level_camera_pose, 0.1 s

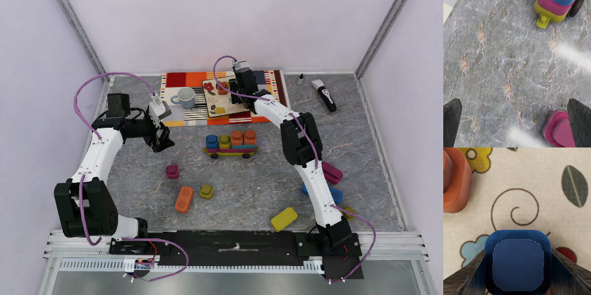R 48 915 773, -19 57 80, 97 -1 23, 42. L -207 791 499, 71 57 40, 49 0 -87, 75. Camera 951, -3 87 49, 100 3 0
R512729443481557580597499523042 L448698375571557540549500413075

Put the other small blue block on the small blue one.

R507718435466559574590498543024
